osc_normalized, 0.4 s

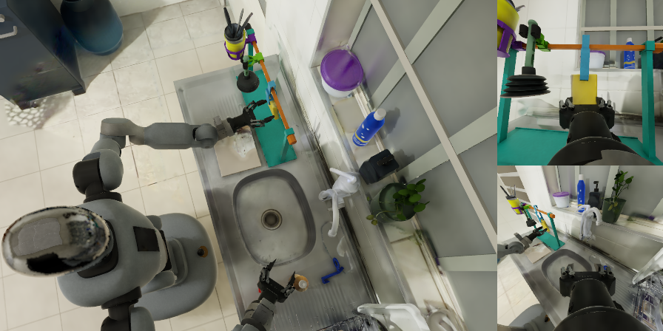R 454 -190 305, 59 49 -64, 64 -77 1, 65. L 624 413 153, 98 7 18, 6 -100 5, 72. Camera 347 -166 1444, 8 28 -96, 96 -29 0

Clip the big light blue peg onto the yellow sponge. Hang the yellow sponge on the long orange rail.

[0.000, 0.000, 0.000, 0.000, 0.000, 0.000, -0.29, 0.001, 0.001, -0.069, -0.003, 0.001, 0.001, 0.40]
